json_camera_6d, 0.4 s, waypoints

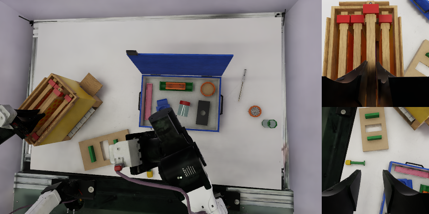R -65 124 594, -75 19 63, -15 -98 12, 38. L -412 21 704, 63 -61 48, 74 66 -13, 14. Camera 896, -13 -5 -99
{"right": {"position": [-0.065, 0.124, 0.594], "rotation": [-0.645, 0.006, -0.764, -0.153, -0.981, 0.121], "gripper": 0.038}, "left": {"position": [-0.412, 0.021, 0.704], "rotation": [0.238, -0.441, -0.866, 0.741, 0.658, -0.131], "gripper": 0.014}}

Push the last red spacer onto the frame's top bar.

{"right": {"position": [-0.065, 0.124, 0.594], "rotation": [-0.645, 0.008, -0.765, -0.153, -0.981, 0.119], "gripper": 0.038}, "left": {"position": [-0.411, 0.020, 0.716], "rotation": [0.235, -0.444, -0.865, 0.739, 0.660, -0.137], "gripper": 0.000}}
